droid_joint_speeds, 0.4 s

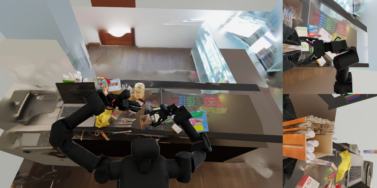R joints -37 -43 23 -117 -24 42 81, 386 -56 85, -18 83 -52, 98 20 -2, 72. L joints 52 124 92 -113 94 50 -38, 393 14 306, 10 -80 -60, -100 -8 -5, 10. Camera -115 34 1206, 57 -3 -82, -3 -100 2

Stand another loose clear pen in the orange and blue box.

[0.00, 0.00, 0.00, 0.00, 0.00, 0.00, 0.00, 0.32, 0.43, -0.31, 0.01, -0.32, 0.23, -0.69, 0.49, 0.96]
